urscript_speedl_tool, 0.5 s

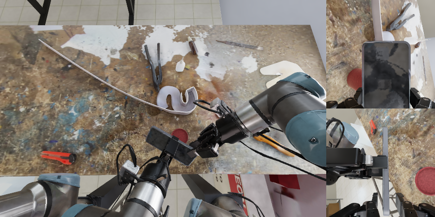R 101 467 -15, -63 65 -42, 34 72 60, 34. L 30 491 -5, 34 72 61, 35 -70 63, 77. Camera 682, 1 97 25, 100 -1 0

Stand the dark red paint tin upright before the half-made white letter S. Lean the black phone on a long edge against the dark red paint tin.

speedl(in_tool([0.001, -0.001, 0.009, 0.00, 0.00, 0.00]), a=5) # right
rq_move(167) # right
speedl(in_tool([-0.003, 0.008, 0.000, 0.00, 0.00, 0.00]), a=5) # left
rq_move(94) # left
